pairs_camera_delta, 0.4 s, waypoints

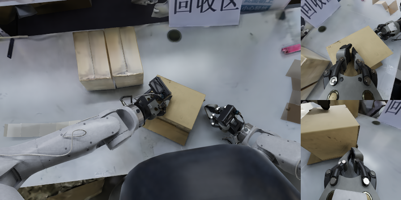R 211 30 935, -75 -54 38, 63 -76 18, 0. L 62 -11 859, 70 -39 60, 59 79 -18, 0. Camera 969, 0 -23 -97

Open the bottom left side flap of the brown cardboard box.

R: position x=-2 y=-20 z=+5 rotation rx=+0.0 ry=-0.4 rz=+0.2 | L: position x=-4 y=+1 z=+5 rotation rx=-0.4 ry=-0.7 rz=-0.2
